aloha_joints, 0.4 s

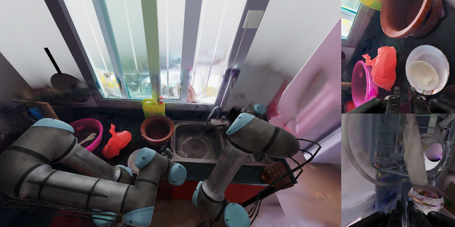R joints 55 -60 97 -145 -58 -133, 726 -471 259, 52 28 -81, -81 -15 -57, 12. L joints -5 -114 123 -56 -64 -252, 240 153 392, 49 57 -66, -33 -59 -74, 18. Camera -99 0 1113, 70 3 -72, 5 -100 1
[-0.085, -1.991, 2.146, -0.985, -1.117, -4.394, 0.21, 0.963, -1.048, 1.685, -2.526, -1.020, -2.319, 0.14]

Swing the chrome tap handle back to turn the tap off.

[-0.085, -1.991, 2.146, -0.985, -1.117, -4.394, 0.21, 0.918, -1.143, 1.701, -2.423, -1.005, -2.399, 0.28]
